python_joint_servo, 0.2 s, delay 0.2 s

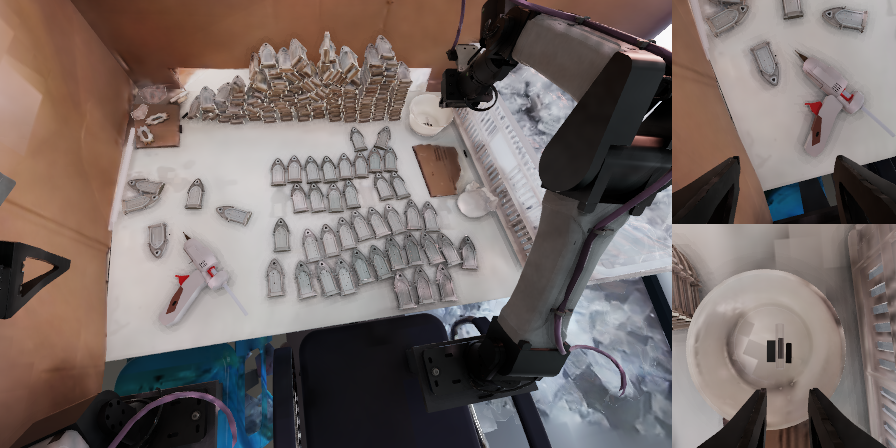R joints -10 133 116 -47 -2 -5, 548 -371 101, 42 -3 -90, -8 -100 0, 21. L joints 16 57 66 -77 12 28, 197 300 243, 40 -10 -91, -25 -97 0, 50. Camera 72 -1 548, 40 -12 -91, -15 -99 6
right.servo_j([-0.181, 2.328, 2.016, -0.821, -0.041, -0.089])
right.gripper.move(0.021)
left.servo_j([0.272, 0.987, 1.145, -1.351, 0.208, 0.483])
left.gripper.move(0.050)

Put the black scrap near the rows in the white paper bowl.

right.servo_j([-0.158, 2.047, 1.657, -0.746, -0.032, -0.065])
right.gripper.move(0.036)
